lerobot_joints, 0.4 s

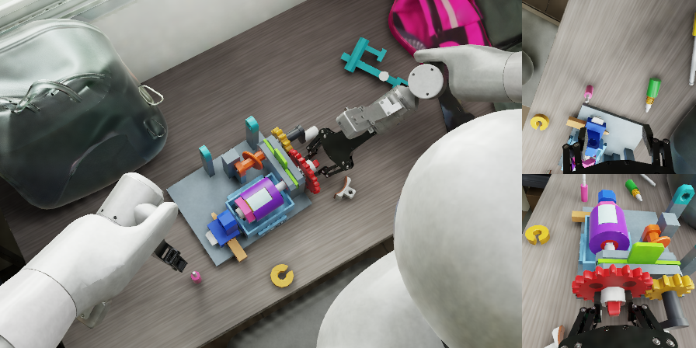R joints 48 46 -100 -68 37 -33 36, 349 -95 71, 2 87 -50, 99 5 14, 27. L joints -104 52 132 -113 99 -59 4, 324 231 184, 0 0 -100, 88 48 0, 68. Camera 52 198 1220, 27 -16 -95, -51 -86 0
{"right_j1.pos": 48.1, "right_j2.pos": 46.0, "right_j3.pos": -99.5, "right_j4.pos": -67.9, "right_j5.pos": 37.4, "right_j6.pos": -32.7, "right_j7.pos": 36.2, "right_grip.pos": 38, "left_j1.pos": -104.5, "left_j2.pos": 52.2, "left_j3.pos": 131.7, "left_j4.pos": -113.4, "left_j5.pos": 98.6, "left_j6.pos": -58.8, "left_j7.pos": 4.5, "left_grip.pos": 96}

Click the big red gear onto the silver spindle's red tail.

{"right_j1.pos": 48.2, "right_j2.pos": 46.2, "right_j3.pos": -99.5, "right_j4.pos": -68.0, "right_j5.pos": 37.5, "right_j6.pos": -32.7, "right_j7.pos": 36.3, "right_grip.pos": 60, "left_j1.pos": -104.5, "left_j2.pos": 52.2, "left_j3.pos": 131.7, "left_j4.pos": -113.4, "left_j5.pos": 98.6, "left_j6.pos": -58.8, "left_j7.pos": 4.5, "left_grip.pos": 92}
